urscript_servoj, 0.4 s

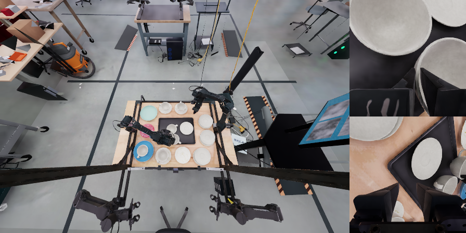R joints -49 107 79 -76 -30 -22, 161 -204 129, -49 27 -83, -71 43 56, 30. L joints -22 110 69 -30 -29 -80, -83 53 68, 33 -45 -83, -49 -83 25, 7. Camera -301 4 1055, 41 0 -91, 0 -100 0
servoj([-0.8576, 1.8725, 1.3801, -1.3244, -0.5293, -0.3764]) # right
rq_move(159) # right
servoj([-0.3852, 1.9144, 1.2078, -0.5222, -0.4989, -1.4015]) # left
rq_move(232) # left

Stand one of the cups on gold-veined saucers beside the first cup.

rq_move(158) # right
servoj([-0.3870, 1.9328, 1.1896, -0.4887, -0.5001, -1.3971]) # left
rq_move(255) # left
